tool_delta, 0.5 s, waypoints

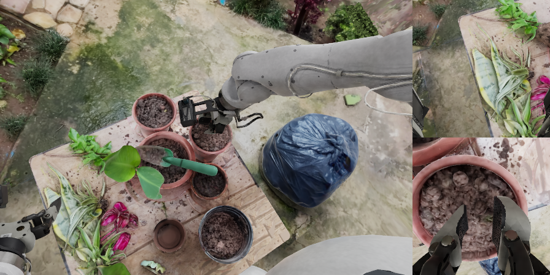R 120 760 413, -27 96 -5, -16 1 99, 25. L -273 661 148, -18 58 80, 97 -1 22, 121. Camera 890, 14 89 44, 99 -15 0

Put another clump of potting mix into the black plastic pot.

R500502505499501501480
